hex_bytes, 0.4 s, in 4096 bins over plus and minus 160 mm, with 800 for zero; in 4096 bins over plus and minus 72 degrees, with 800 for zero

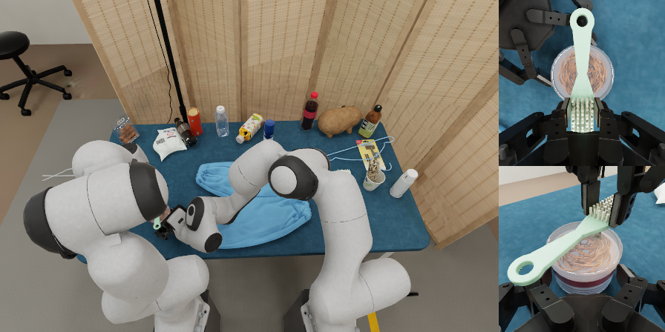R -333 1070 482, -69 53 50, 58 -1 81, 82. L -361 1006 530, 1 100 1, -98 1 -18, 30. Camera 1102, 1 82 57, 100 -1 0

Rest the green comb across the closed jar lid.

8008008008008008007E38007ED8657FF80A842FEB
